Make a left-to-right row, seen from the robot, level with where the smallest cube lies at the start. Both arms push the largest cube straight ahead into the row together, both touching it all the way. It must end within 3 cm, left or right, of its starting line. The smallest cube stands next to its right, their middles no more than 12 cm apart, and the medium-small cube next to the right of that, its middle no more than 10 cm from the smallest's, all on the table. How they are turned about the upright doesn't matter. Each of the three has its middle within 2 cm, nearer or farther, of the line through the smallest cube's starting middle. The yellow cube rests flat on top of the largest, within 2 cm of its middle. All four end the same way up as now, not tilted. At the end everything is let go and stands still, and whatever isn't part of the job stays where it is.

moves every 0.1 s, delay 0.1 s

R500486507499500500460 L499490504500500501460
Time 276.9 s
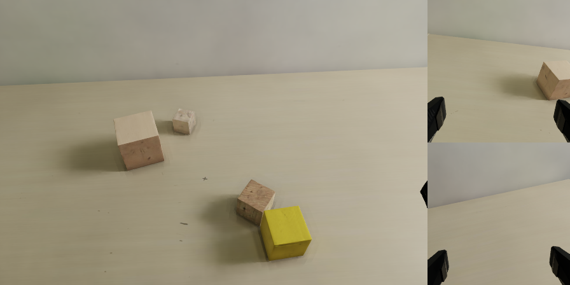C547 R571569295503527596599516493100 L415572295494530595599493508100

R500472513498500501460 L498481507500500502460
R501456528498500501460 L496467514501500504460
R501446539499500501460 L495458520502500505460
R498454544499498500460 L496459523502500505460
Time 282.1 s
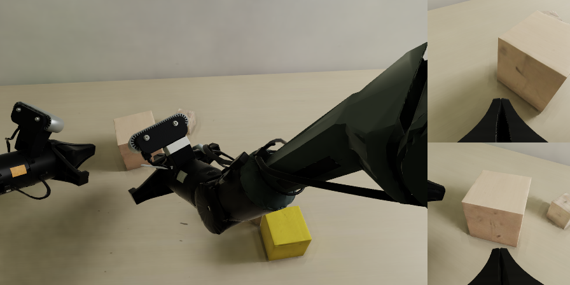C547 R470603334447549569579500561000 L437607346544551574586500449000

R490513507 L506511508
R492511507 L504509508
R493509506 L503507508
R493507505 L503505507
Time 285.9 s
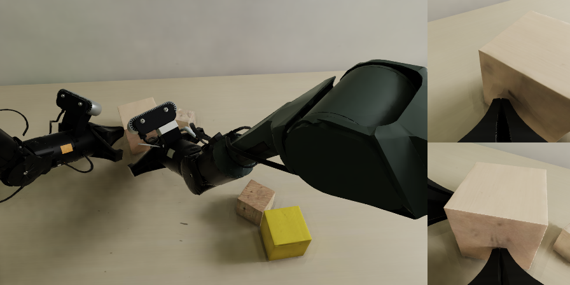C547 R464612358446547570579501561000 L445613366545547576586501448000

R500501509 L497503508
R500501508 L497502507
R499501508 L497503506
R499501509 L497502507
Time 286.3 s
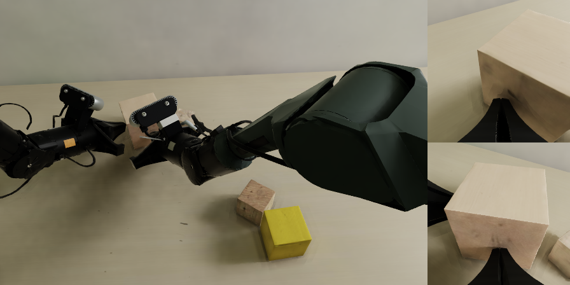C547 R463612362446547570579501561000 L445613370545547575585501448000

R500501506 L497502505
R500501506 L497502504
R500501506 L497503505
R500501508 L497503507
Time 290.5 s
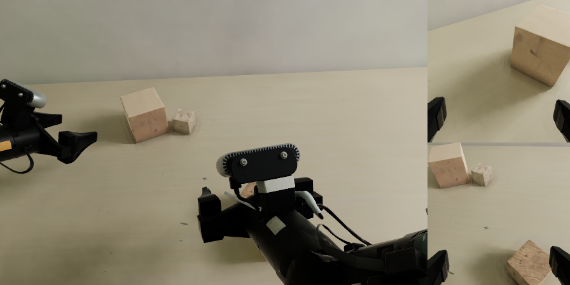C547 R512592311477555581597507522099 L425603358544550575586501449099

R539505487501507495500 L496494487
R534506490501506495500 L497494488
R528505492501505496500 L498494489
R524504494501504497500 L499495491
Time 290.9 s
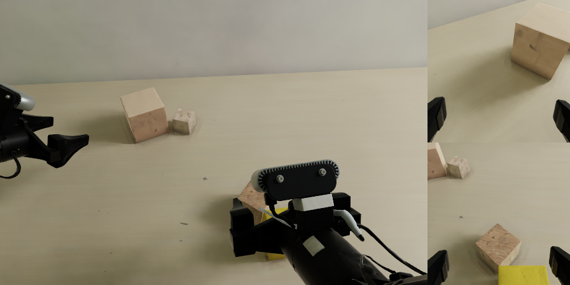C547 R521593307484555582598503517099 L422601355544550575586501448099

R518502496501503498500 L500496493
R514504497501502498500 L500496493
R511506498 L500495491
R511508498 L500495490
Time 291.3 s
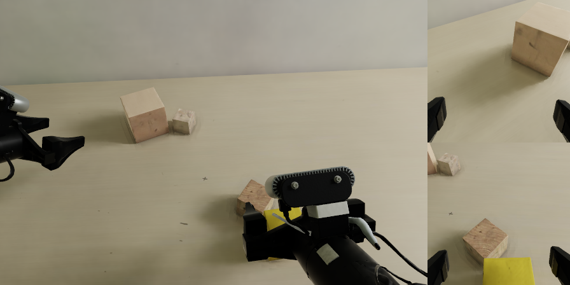C547 R524594307486555582599504515099 L421601353544550575586501448099

R510510498 L499495490
R509510498501501497500 L499495491
R508510498501500497500 L499495491
R507507498501500497500 L501496493
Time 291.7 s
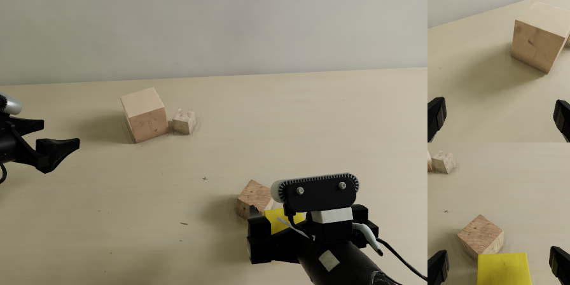C547 R525596306487555582599504514099 L420600351544550575586501448099

R507505498501500497500 L503497495
R506503499501500497500 L504497497
R506502499501500497500 L504497497
R506502499501500497500 L503497497
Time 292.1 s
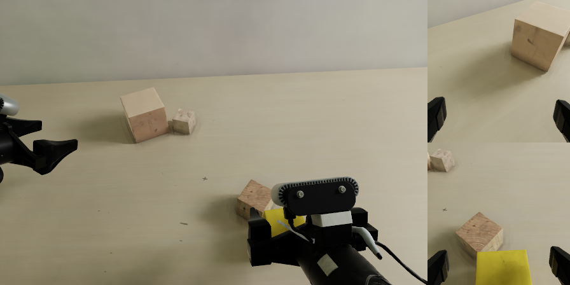C547 R525597306487555582599504514099 L420600351544550575586501448099

R506502499501500497500 L504497497
R506502500 L503498498
R504501500 L502499499
R502500500
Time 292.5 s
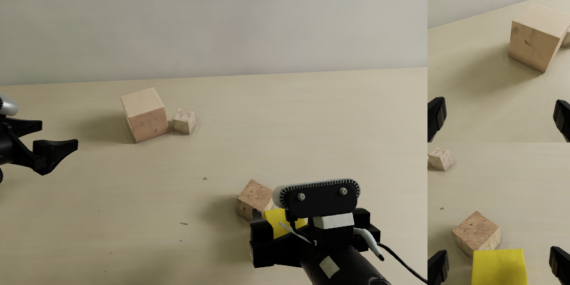C547 R526598306488555583599501514099 L421599350545549575585500448099

hold
hold
R501512500
R500521500499500499500
R499519500
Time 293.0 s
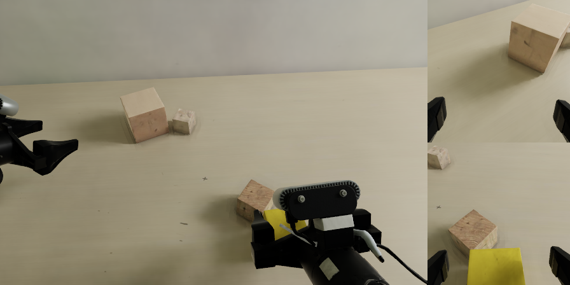C547 R527601306490555583599500513099 L421599350545549575585500448099

R496517499
R496515500
R497515500
R497512500
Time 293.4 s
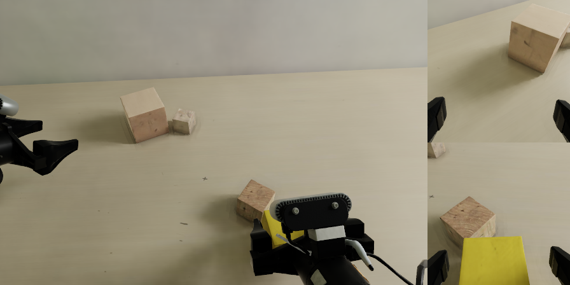C547 R527607306490556582599499513099 L421599350545549575585500448099

R496510499
R496508500
R496508500
R495508500
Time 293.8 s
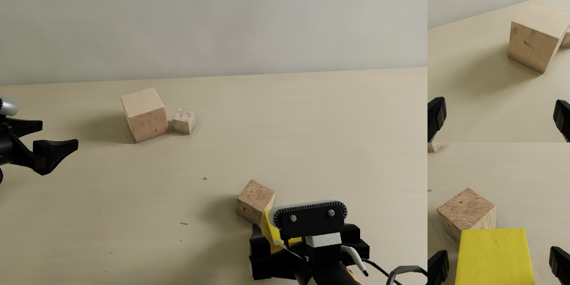C547 R527610306489556582599499513099 L421599350545549575585500448099

R495506500
R495504500
R495502500
R495501500
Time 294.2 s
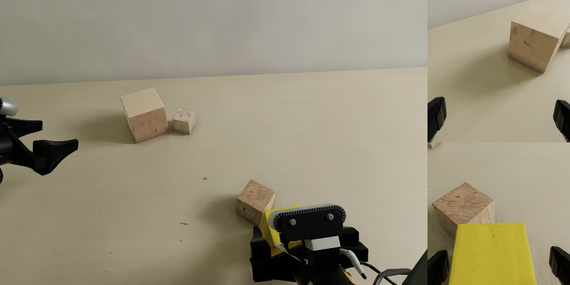C547 R527611306490556582599499513099 L421599350545549575585500448099

R495501500
R495501500
R495500500
R496500500499499501460
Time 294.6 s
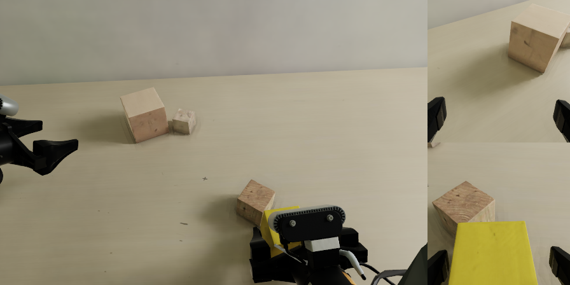C547 R527612306489556582599499513092 L421599350545549575585500448099

R497500501499500500460
R497500500499500500460
R499500500499500500460
R501500500499500500460
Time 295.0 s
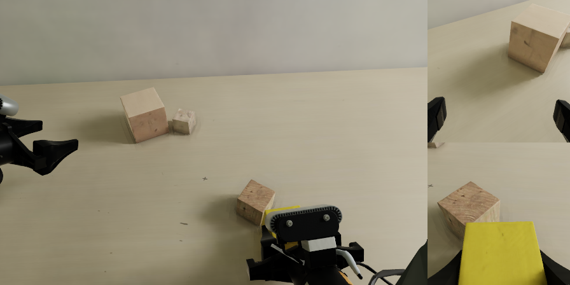C547 R526612306488556582599500514059 L421599350545549575585500448099

R501500500499500500460
R501500500499501500460
hold
hold
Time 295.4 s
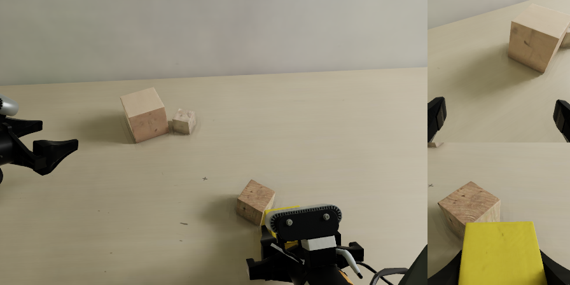C547 R526612306488556582599500514059 L421599350545549575585500448099

hold
hold
R501486498500494500490
R501471497499487500490
R500458496498480500490
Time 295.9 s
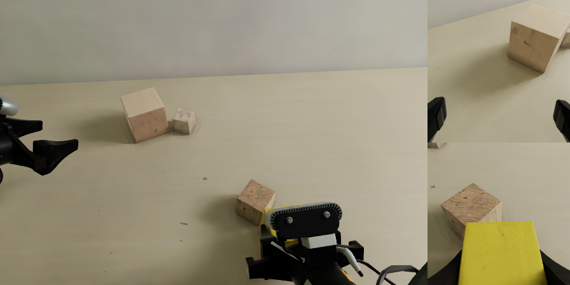C547 R525608306484557581598502518059 L421599350545549575585500448099

R500455494498476500490
R492458498499475498490
R485461503501476496490
R476469512502481495490
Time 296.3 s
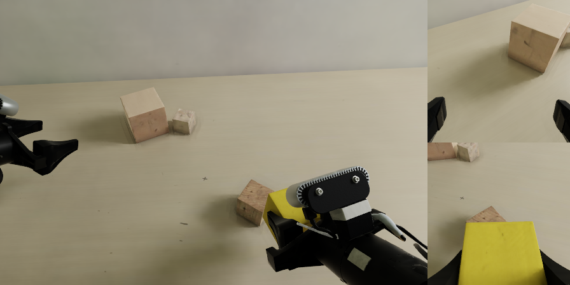C547 R524594305465559572591504540059 L421599350545549575585500448099

R469473520502486496490
R467476524502489497490
R476483518502493498490
R476489519501495498490
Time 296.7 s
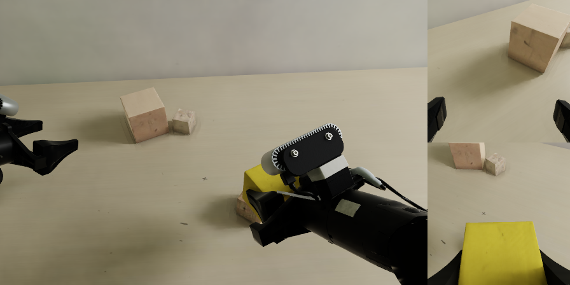C547 R514585312457559568585502552059 L421599350545549575585500448099

R473494522500496498490
R467493527499496498490
R475494521500497499490
R476495522500497499490
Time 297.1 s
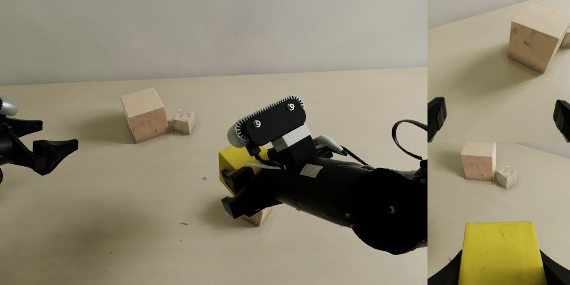C547 R505583319455561565583501556059 L421599350545549575585500448099

R474497525499497499490
R468496530499496499490
R475497522500497499490
R476497522500497499490
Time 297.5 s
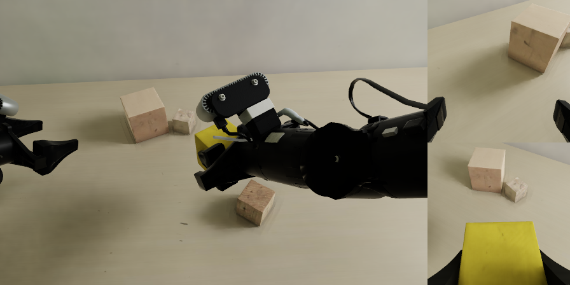C547 R497581326453561563580501559059 L421599350545549575585500448099

R474498525499496499490
R469497531499496500490
R477498524500497500490
R477498524500496500490
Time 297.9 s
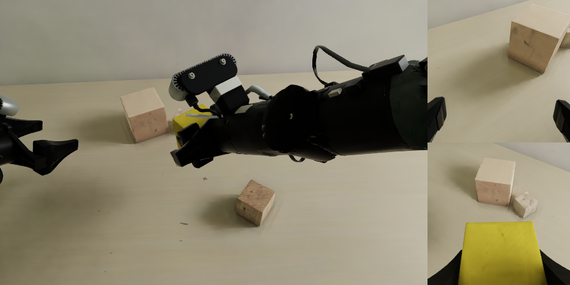C547 R489581334450562560578501563059 L421599350545549575585500448099

R475499527500496500490
R470498532500495501490
R478499524500496500490
R478500524501495500490
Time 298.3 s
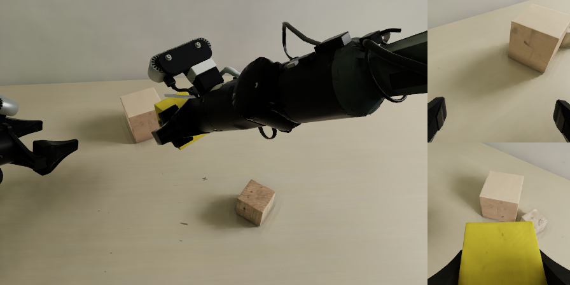C547 R481580343447562558575503566059 L421599350545549575585500448099

R476500527501494500490
R471500533502492500490
R479500525502494500490
R479501526502494501490
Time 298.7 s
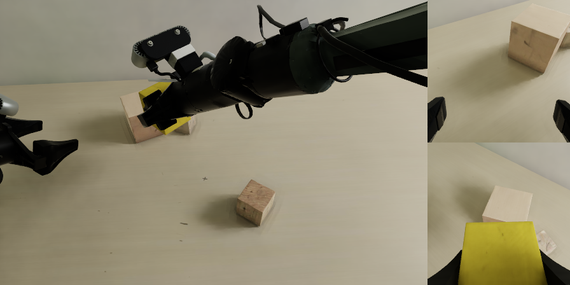C547 R472581353442561554569502572059 L421599350545549575585500448099

R477501529502493502490
R473501534503491502490
R480501526502494501490
R481505525502495501490
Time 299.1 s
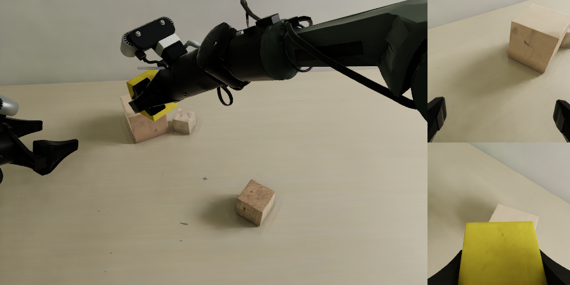C547 R466581362437559551564501577059 L421599350545549575585500448099

R480509524501495501490
R480511524502495501490
R483511521502496501490
R489507514501497500490
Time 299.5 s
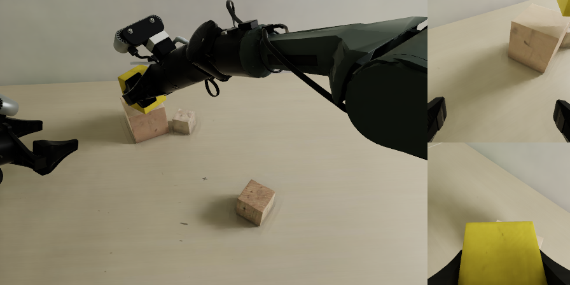C547 R459586369434558548559502580059 L421599350545549575585500448099

R491506511
R491506509
R492507508
R493507507
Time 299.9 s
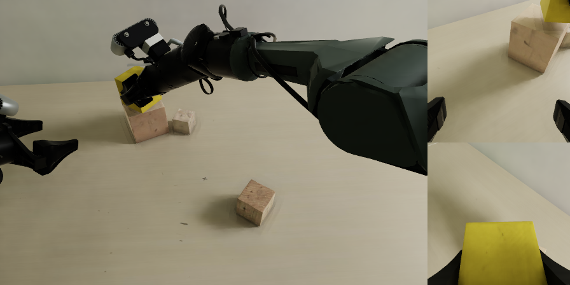C547 R457588372433558547558501582059 L421599350545549575585500448099

R493506505
R492505505
R492504505
R492504504
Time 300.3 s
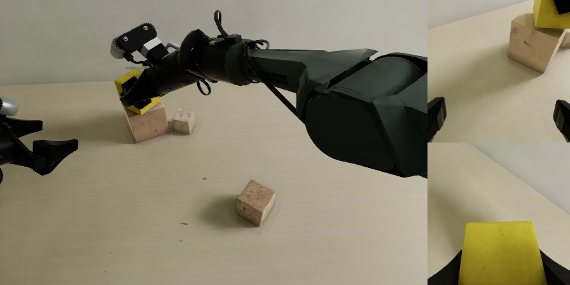C547 R456591374434558547558501581059 L421599350545549575585500448099

R493502502
R494500500
R495500499
R496500498
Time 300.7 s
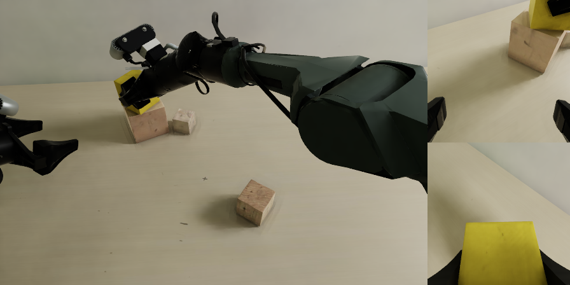C547 R455591375434558547558501581059 L421599350545549575585500448099

R496500498
R496500498
R497500499
R498500499
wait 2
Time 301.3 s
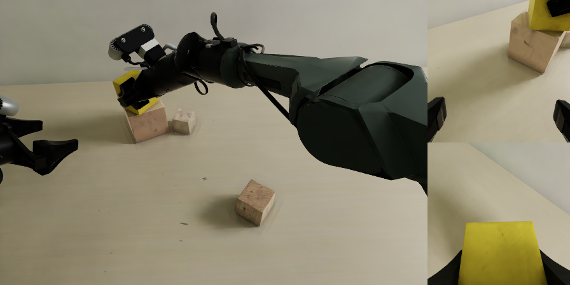C547 R455591374433558547558501581059 L421599350545549575585500448099

hold
hold
R500500501501500500532
R500500501501500500532
R500500501500500500526
